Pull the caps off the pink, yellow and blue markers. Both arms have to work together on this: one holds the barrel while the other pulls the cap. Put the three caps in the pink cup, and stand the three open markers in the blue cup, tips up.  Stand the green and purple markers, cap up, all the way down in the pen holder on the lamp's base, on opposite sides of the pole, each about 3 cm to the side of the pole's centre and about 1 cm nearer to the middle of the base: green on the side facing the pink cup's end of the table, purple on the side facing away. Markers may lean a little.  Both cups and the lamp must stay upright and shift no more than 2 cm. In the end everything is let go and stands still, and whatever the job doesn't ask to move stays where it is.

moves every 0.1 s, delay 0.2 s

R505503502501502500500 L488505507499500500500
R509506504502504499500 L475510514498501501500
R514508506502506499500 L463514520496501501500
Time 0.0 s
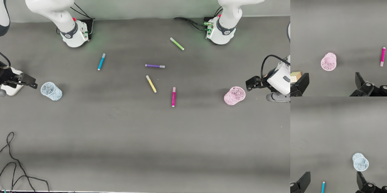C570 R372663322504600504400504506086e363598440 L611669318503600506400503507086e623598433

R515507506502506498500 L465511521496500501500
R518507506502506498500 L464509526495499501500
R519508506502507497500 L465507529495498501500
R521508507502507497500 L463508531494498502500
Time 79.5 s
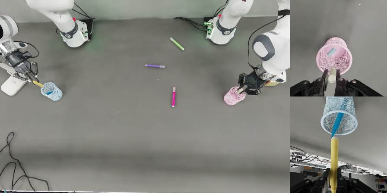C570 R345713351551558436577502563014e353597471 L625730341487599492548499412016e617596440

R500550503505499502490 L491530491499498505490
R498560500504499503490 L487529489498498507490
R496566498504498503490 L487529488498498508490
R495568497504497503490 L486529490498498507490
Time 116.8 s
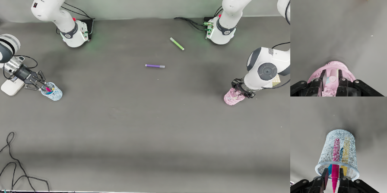C570 R342740353555576465542512590025e331602451 L630745345515598514571499429025e637602424

R503504501 L494511495
R504503501 L496510497
R504502501 L498508497
R503501501 L500504497
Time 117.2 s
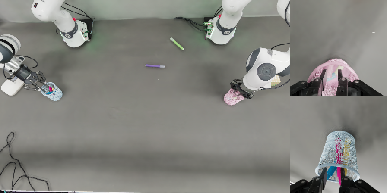C570 R342740353554576464542512590027e330603451 L628747344513598513570500429023e638603423

R502501501 L501500497
L502498498
L502497501
L501498502
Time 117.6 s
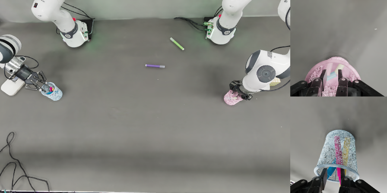C570 R343741353555575463543512590027e328604451 L627749343512598513570501429023e639604421

L501498502
R494479506 L501479502
R489457509 L501460502
R495445510502493503500e536483541 L501442503
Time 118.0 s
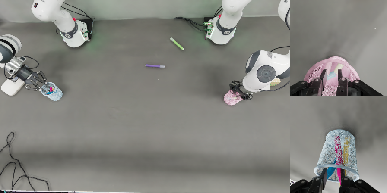C570 R343740353556574463543513590027e329603454 L627749342512599512570501429023e639603422

R500445514505488506500e535485541 L504429505
R511459515509483510500e533488524 L506443508501502498500
R523473509510480511500 L505461510501502497500
R532482503509478511505 L502481511
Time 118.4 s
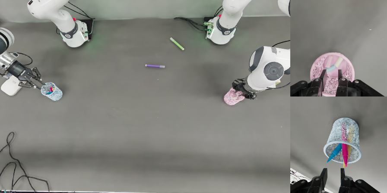C570 R343726353557575465535517592027e334601461 L627737340510599513571501430023e635601427

R536488501510477510505 L499493511
R534490502510477511507 L498499511502502503500
R532492502511478512500 L498499510502502503500
R530494501512478513500 L500498508
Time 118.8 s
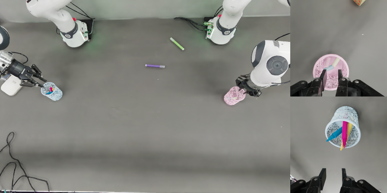C570 R353717352555581479511518598031e339599463 L628730341514598512571498430023e629598433

R530496501512478514500 L501497506
R528498500513478516500 L501496504
R527499499513478517500 L501496502
R527500499513478518506 L501496501
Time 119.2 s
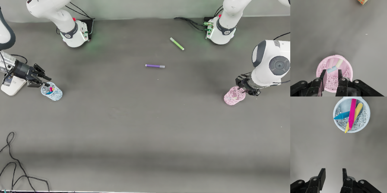C570 R364711350552585494486516598034e342598460 L627731343511598514570502429023e629598433

R526500498512478518506 L500498500
R525499498512478518507
R524499497511477518500
R513503499510484515500
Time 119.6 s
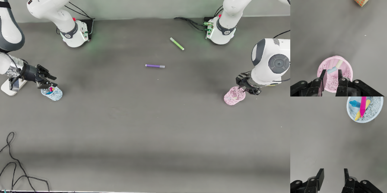C570 R376706349542590508461510592039e348597454 L628729343513598513570500428023e627597435

R510504499509484515500
R507505500509485514500
R507504501509485514500
R503505501508489512500
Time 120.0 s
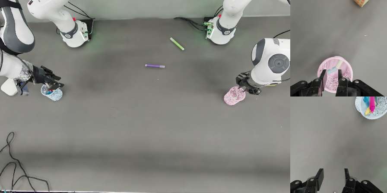C570 R384703347531593518445503583041e355597447 L628729343513598513570500428023e627597435

R502507501507491512500
R500508502507492511500
R499507503507492511500
R499507503507492511500
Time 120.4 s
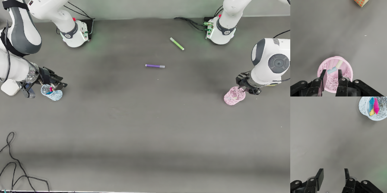C570 R388701346524594522436499577041e360597444 L628729343513598513570500428023e627597435

R499507503507493511500
R499508503507493511500
R499508503507493511500
R496509503507495510500
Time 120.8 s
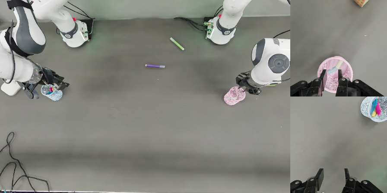C570 R391700345520595524431496572041e362597442 L628729343513598513570500428023e627597435

R494510503507497510500
R491511504506498509500
R490512505506499509500
R490512505506499508500
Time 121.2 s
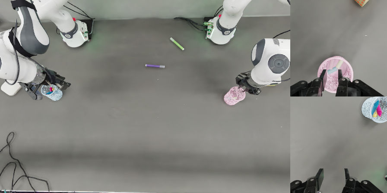C570 R393699345517595526428494569041e364598441 L628730343512598513570501428023e628597434

R491511505506499508500 L501499498
R493511503505500507500 L501499498
R495509501504500506500 L500499498
R497505500502501504500
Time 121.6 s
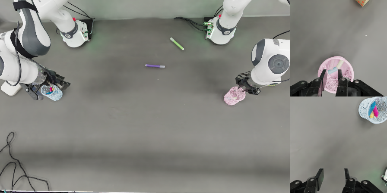C570 R391700346514595529427490568041e366598440 L628730343512598513570501428023e628597434

hold
hold
R500496502
R500496502
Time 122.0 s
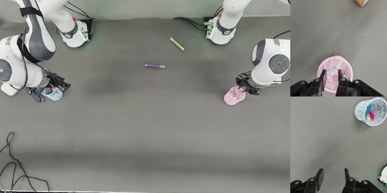C570 R391703345508595531427484567041e369599437 L628729343512598513570501428023e628597434

R500497503
R500498503
R500498503
R501498503
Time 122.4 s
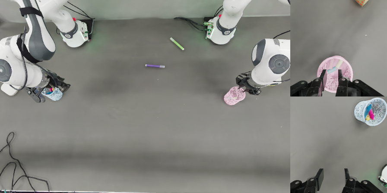C570 R390702345508595531428484567041e369599437 L628729343512598513570501428023e628597434

R501499504
R501500504
R501502503
R500502502
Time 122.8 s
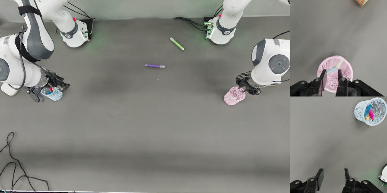C570 R390701345509595531428485568041e368599437 L628730343512598513570501428023e628597434

R500502501
hold
hold
R500501498
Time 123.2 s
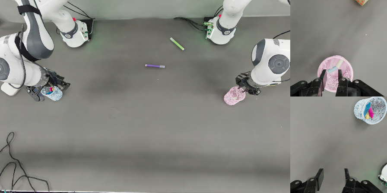C570 R390701346510594531428485568041e368599438 L627730343512598513570501428023e628597434

R500501498
R508503494498498502500e505501498
R532510486494491507500e519504493
R572520478487480514500e540509488
R624533475480467519500e566517485
R607532481484473517500e562517484
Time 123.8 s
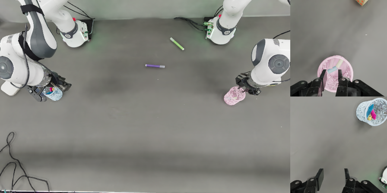C570 R394702344506596528425486565041e370599438 L627730343512598513570501428023e628597434

R646544492480465517500e583526485
R598536491487475512500e565523487
R645545511481464510500e580533495
R605534509487474508500e561527497
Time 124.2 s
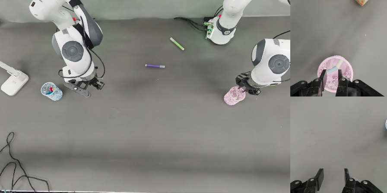C570 R431709343487599506410486542041e383601437 L628730343512598513570501428023e628597434

R660549550482461505500e576538509
R617539540488472504500e559531508
R660557592486460499500e572542522
R612546568490471500500e555535517
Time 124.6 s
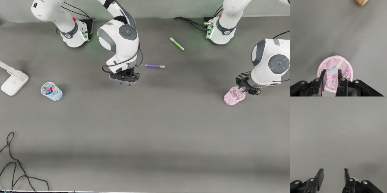C570 R471719352484597484402486512041e400608438 L628730343512598513570501428023e628597434

R639562621490461496500e563545530
R595549587494473498500e547537522
R608560635496466494500e551545533
R572546593497476497500e539536524
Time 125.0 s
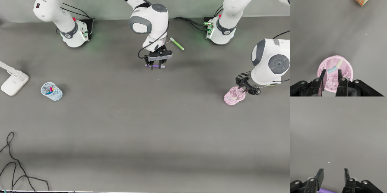C570 R512732383498595470403491477041e414616445 L627730343512598513570501428023e628597434

R574554627498472495500e539541532
R547542584498481497500e530533522
R544544598500480496500e528535525
R532539578500484497500e524531521
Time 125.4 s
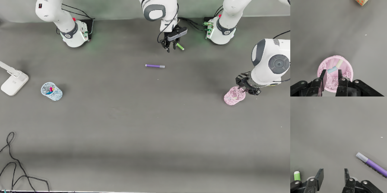C570 R537743422514595471414497449041e424623454 L627730343512598513570501428023e628597434

R522531549500489499500e519525514
R513524520499495501500
R508518497
R506515489
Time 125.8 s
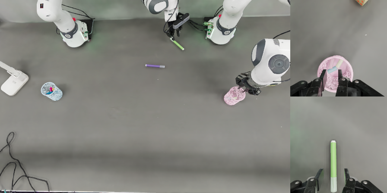C570 R545750448523594476423502436041e428628460 L627730343512598513570501428023e628597434

R504515488
R503516490
R503516491
R502512494
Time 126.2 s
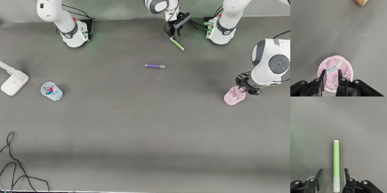C570 R547751448523594476423502436041e429630460 L627730343512598513570501428023e628597434

R502507497
hold
R500497501
R498495501
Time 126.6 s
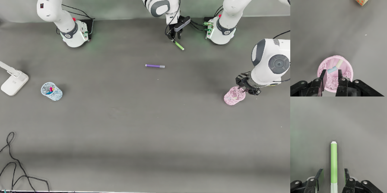C570 R547755446522594475423501436041e431633460 L627730343512598513570501428023e628597434

R497496502
R496497502
R496498501
R496498500
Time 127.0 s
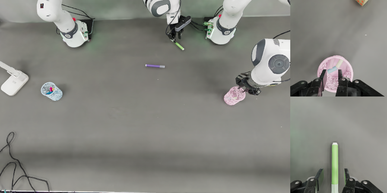C570 R548755446522594474424500435041e432633460 L627730343512598513570501428023e628597434

R496498500
R496498500
R496498501
R496499501
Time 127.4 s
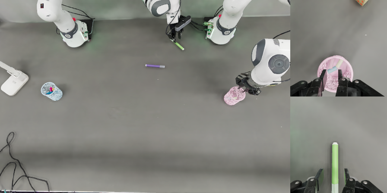C570 R548754446522594474424500435041e432633461 L627730343512598513570501428023e628597434

R496500501
R497500501
hold
hold
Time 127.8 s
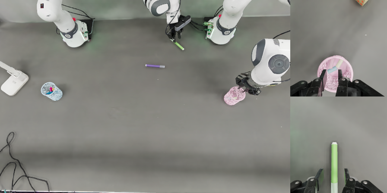C570 R547754446522594474424500435041e431633461 L627730343512598513570501428023e628597434

hold
hold
hold
R501508501
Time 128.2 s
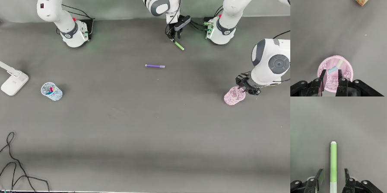C570 R547754447522594474424500435041e431632461 L627730343512598513570501428023e628597434

R502513501
R502518502
R504520502
R506520502
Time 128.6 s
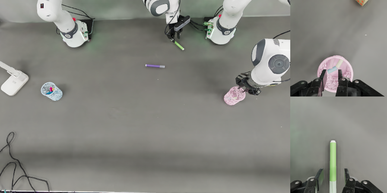C570 R546755447521594474424499435041e431632461 L627730343512598513570501428023e628597434

R507518501
R508517501
R509516501
R509516501
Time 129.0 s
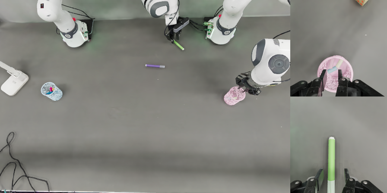C570 R545758447520594474424499435041e432634461 L627730343512598513570501428023e628597434

R510515500
R510512500
R511510500
R511508500
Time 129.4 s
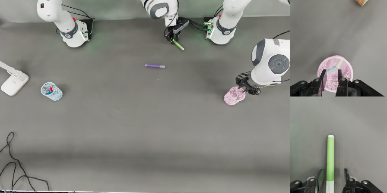C570 R545761447520595475424498435041e433635461 L627730343512598513570501428023e628597434

R511507501
R511507501
R511507501
R510507500
R508506499
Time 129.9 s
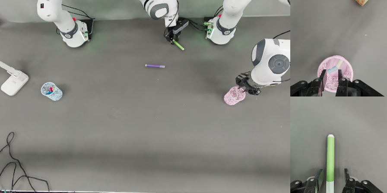C570 R545762447521595475424499435041e433636461 L627730343512598513570501428023e628597434

R506504499
R503501499
R501498499
R499497499
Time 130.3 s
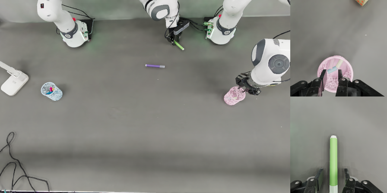C570 R547764448522594475423500436041e434638461 L628730343512598513570501428023e628597434

R498497499
R498498499
R497498499
R497498499
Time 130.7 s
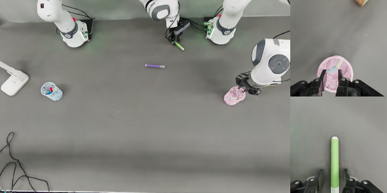C570 R548764447522594474424500436041e435638461 L628730343512598513570501428023e628597434

R497498499
R497498500
R497498500
R497498500
R497498500
R497498500
R497499500
R497500500
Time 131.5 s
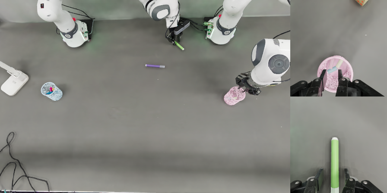C570 R548763447522594474424500435041e435638461 L628730343512598513570501428023e628597434

R497500500
R498500500
hold
hold
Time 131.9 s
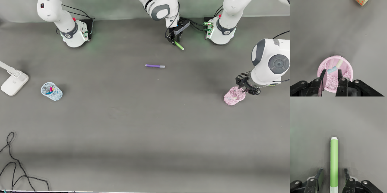C570 R548763447522594474424500435041e434638461 L628730343512598513570501428023e628597434

hold
hold
R500500500500499500460
R500500500500499500460
R500500500500499500460
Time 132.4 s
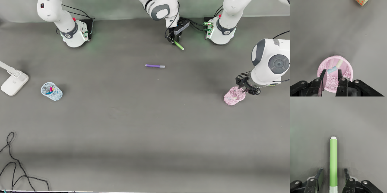C570 R547763447522594474424500436040e434637461 L628730343512598513570501428023e628597434

R500500500500499500476
R500500500500499500486
R500500501500499500486
R500500501500500500486
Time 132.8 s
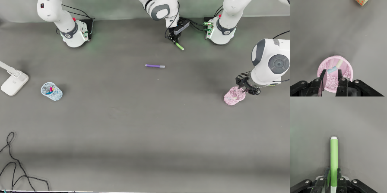C570 R547763447522594474424500435015e434637461 L628730343512598513570501428023e628597434

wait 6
R497478496
R494455491501500502490
R485450480502501504490
R477453472503501506490
R470464467504502508490
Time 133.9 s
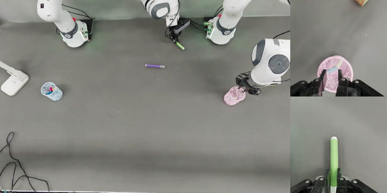C570 R547758446522594473423499436015e432635461 L628730343512598513570501428023e628597434

R473480474505501507490
R474486476505501507490
R475488477505501507490
R474485474505501508490
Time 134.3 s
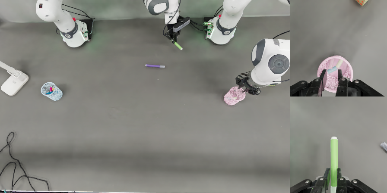C570 R541745436516595473422495438015e426626456 L628730343512598513570501428023e628597434

R479486479505501507490
R479483478505501506490
R478481476506501506490
R475480474506501507490
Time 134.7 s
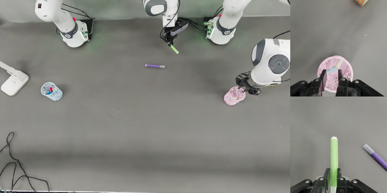C570 R534741427509596474421491439015e422622453 L628730343512598513570501428023e628597434

R480483479506501506490
R480482478506501506490
R479482477506501506490
R477481474506501507490
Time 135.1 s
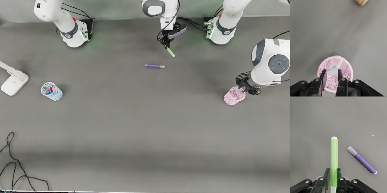C570 R527735418502597476420487441015e419618450 L628730343512598513570501428023e628597434

R482484479506501505490
R483482478506501505490
R482481477506501505490
R480480474506501506490
